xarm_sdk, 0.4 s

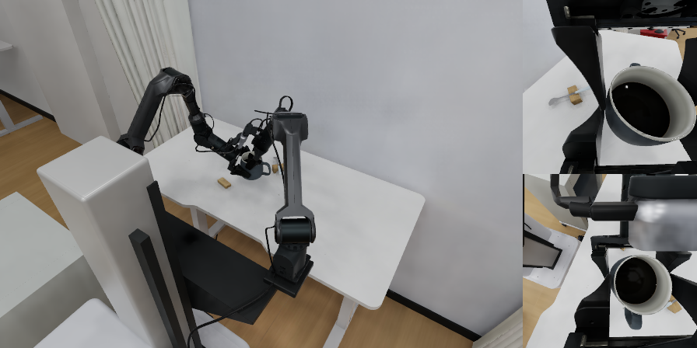R 345 57 169, -18 45 -87, 94 34 -1, 86. L 343 62 130, 29 -78 -56, -94 -33 -1, 93. Camera -494 -531 943, 65 42 -64, 54 -84 0
right.set_servo_cartesian([344.7, 57.2, 169.1, -179.1, -29.0, 109.7])
right.set_gripper_position(734)
left.set_servo_cartesian([342.8, 61.7, 129.5, -178.5, -56.1, -71.7])
left.set_gripper_position(796)

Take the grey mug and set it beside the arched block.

right.set_servo_cartesian([344.1, 56.7, 166.9, -178.9, -29.1, 109.7])
right.set_gripper_position(850)
left.set_servo_cartesian([342.6, 60.5, 130.9, -178.4, -56.5, -71.8])
left.set_gripper_position(446)
